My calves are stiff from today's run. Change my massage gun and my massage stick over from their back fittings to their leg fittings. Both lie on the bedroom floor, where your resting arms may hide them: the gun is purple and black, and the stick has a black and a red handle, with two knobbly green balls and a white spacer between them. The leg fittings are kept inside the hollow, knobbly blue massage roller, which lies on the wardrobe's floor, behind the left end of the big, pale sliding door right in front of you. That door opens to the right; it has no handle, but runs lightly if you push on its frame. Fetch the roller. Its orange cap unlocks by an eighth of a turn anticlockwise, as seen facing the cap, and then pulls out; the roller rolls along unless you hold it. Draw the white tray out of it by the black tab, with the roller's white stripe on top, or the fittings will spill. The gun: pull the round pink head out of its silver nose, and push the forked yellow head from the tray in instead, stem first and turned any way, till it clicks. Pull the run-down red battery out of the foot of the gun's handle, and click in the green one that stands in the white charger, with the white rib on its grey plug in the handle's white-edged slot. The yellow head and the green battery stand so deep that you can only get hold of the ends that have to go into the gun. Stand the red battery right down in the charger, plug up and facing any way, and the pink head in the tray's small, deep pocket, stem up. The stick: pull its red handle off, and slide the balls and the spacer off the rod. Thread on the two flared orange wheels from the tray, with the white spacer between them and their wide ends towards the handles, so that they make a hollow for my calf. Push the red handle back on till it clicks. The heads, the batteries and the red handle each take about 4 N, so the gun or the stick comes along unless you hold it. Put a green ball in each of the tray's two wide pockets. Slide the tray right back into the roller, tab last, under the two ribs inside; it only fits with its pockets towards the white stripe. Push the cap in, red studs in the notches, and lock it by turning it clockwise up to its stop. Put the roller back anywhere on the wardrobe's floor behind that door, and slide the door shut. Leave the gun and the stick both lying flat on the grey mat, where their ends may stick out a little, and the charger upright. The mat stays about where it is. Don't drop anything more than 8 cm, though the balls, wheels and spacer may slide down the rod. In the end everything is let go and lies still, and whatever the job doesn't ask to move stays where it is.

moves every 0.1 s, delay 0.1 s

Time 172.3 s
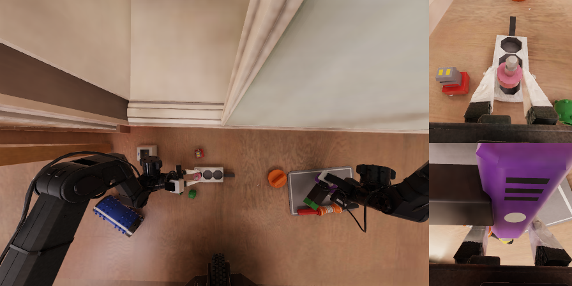C592 R624639197517597480562505578044 L481635212593538503504500400029

R516509492498501495490 L502504498
R514507492498502496490 L502503500
R513505492498502496490 L501503500
R513504492497501496490 L501503499
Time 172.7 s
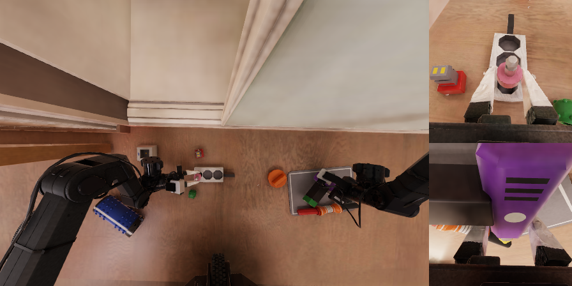C592 R626643197519596481563503577044 L482637212593538503504500400029

R513503492497501496490 L501503499
R513503492497501496490 L501503499
R513503492498501496490 L501502499
R512501492498501496490 L501502500
